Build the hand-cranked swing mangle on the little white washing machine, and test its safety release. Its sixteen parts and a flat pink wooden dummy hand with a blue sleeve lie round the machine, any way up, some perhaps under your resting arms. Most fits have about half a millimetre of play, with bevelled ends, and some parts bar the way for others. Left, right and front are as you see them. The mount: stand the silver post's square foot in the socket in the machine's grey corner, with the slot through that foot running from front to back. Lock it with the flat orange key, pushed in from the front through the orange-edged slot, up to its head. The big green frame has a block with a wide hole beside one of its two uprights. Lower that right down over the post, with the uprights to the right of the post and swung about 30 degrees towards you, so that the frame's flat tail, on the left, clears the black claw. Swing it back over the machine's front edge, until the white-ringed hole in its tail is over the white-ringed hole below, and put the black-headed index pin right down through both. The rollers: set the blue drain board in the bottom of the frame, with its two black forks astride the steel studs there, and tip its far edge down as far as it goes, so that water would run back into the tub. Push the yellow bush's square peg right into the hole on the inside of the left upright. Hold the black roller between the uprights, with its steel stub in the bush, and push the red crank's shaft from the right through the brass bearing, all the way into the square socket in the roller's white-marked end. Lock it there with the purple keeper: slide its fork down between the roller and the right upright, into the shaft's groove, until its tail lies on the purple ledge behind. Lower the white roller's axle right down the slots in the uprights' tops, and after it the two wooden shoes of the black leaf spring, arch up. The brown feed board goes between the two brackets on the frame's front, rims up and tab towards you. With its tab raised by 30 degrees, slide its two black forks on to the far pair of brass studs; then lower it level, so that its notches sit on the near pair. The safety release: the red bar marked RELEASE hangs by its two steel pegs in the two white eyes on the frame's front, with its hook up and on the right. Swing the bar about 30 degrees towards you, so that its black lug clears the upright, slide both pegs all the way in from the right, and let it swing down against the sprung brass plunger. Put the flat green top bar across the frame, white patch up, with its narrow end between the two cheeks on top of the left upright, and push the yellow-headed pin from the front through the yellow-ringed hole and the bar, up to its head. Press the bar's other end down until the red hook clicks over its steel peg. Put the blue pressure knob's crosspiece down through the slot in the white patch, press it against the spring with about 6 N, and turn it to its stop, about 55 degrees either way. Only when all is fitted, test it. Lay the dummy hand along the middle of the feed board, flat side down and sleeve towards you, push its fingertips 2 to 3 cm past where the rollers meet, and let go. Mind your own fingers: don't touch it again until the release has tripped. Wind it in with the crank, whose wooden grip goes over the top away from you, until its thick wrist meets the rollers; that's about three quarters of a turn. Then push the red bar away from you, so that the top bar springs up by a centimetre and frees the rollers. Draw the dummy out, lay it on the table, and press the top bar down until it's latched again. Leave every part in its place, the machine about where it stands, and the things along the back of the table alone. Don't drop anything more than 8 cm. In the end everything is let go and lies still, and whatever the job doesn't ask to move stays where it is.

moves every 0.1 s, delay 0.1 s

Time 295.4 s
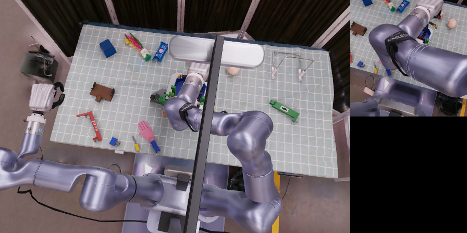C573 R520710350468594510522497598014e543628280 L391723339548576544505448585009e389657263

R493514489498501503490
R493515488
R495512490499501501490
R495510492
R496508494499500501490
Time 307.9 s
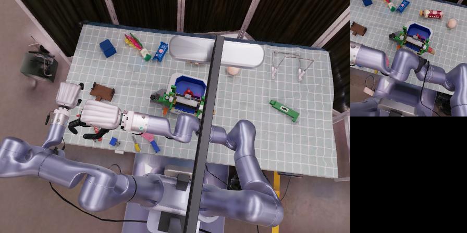C573 R432675288436537433434429524020e555706291 L397751348519594530522467592041e390667272

R508492516503508509500 L508529508495501508500
R509494517504509509500 L509528509495501508500
R512494520505509507500 L507531510495500510500
R508499514507508505500 L507520506497500505500
R506499509505507506500 L505515505498500504500
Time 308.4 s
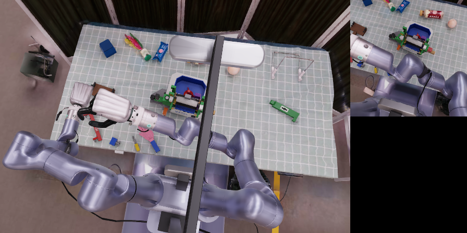C573 R437672297423531445448419527020e557714285 L401765352503598521527479594041e393675278

R512500517508512508500 L500508504499500504500
R520499529510517511500 L504504501
R518498524510515510500e516501499
R525496524511516511500e518502498
R531497524512517511500
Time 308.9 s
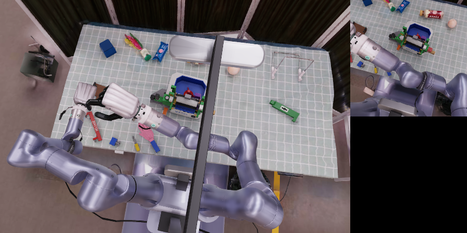C573 R442672305413525458460414531020e560716284 L402768353500598520528481594041e394678280

R522500519509513506500
R519504518504511505500e510498501
R524506520504513506500e512496502
R522505519503512505500
R523507517503511504500
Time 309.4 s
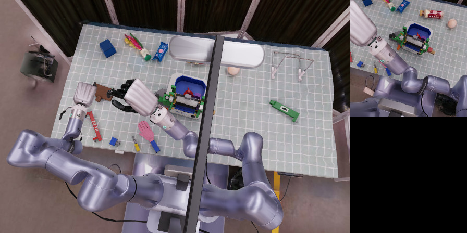C573 R454673315403517483478406528020e567717282 L402768353500598520528481594041e394678280

R527509518503513505500e509500498
R526509518502513504500e508496502
R525511516502511503500
R528514515503512504500
R529515516502512504500
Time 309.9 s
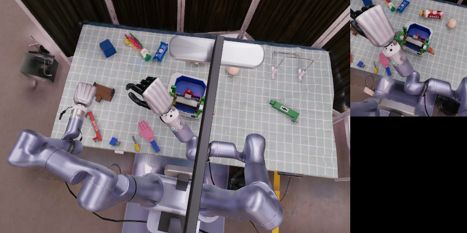C573 R466678323401510504491404526020e570717281 L402768353500598520528481594041e394677280

R516509509501507502500e502494506
R513508507501506501500e501489511
R513508505502505501500
R514509506501505502500
R512508505500505501500
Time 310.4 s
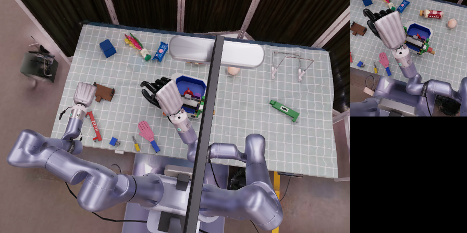C573 R475683328402506517498403525020e572717281 L402768353500598520528481594041e394677280

R509506504500504501500e499493507
R508504503501503501500e498489511
R506503502
R506503502501502500500
R506504503500503501500
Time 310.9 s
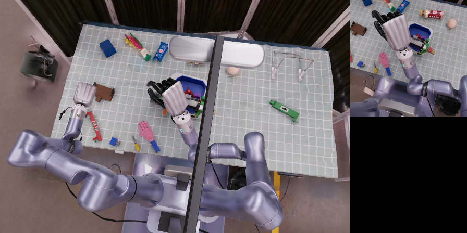C573 R479686330403505522501403525020e572716283 L402768353500598520528481594041e394677280

R506504503500503501500e496494507
R504503501e496490510
hold
hold
hold
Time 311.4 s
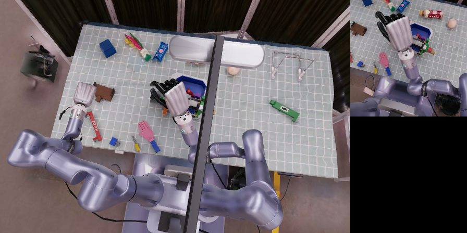C573 R481688330403504525502403525020e571714284 L402768353500598520528481594042e394678280

hold
L502514504498500504500
L505528508496500508500
L510533508495501507500
L508525506496501505500
L503520504498500503500
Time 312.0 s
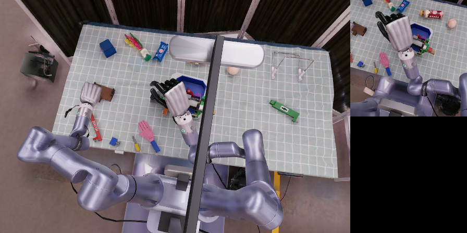C573 R481688330403504525502403525020e571714284 L403777357490598516530488595042e397684283

L501518502
L500516500
L501513500
L501511499
L501507498
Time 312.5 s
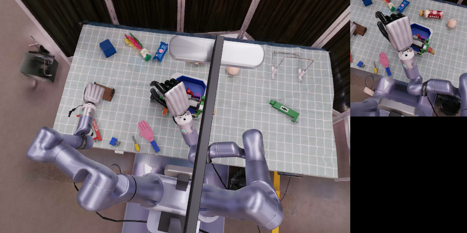C573 R481688330403504525502403525020e571714284 L403785359488598515530489595042e400691285

L501507498
L500509499
L500510499
L500510498
L501507498
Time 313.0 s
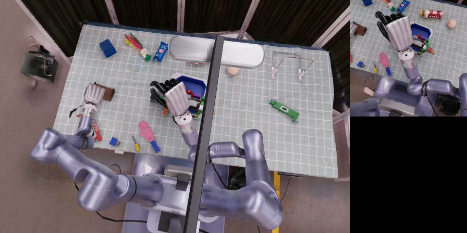C573 R481688330403504525502403525020e571714284 L403787359488598515530489595042e401693285

L502504498
L501502498500500500463
L501502498500500500463
L501502498500500500486
L501502499499500500487
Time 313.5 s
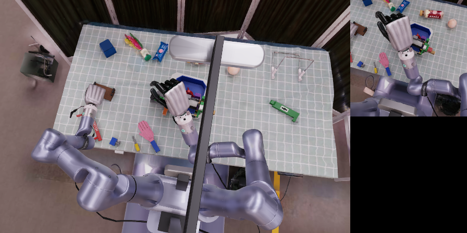C573 R481688330403504525502403525020e571714284 L403788359488598515530489595027e401694284

L501502499499500500487
L501502498499500500487
L500502498
L500502498
L500502498
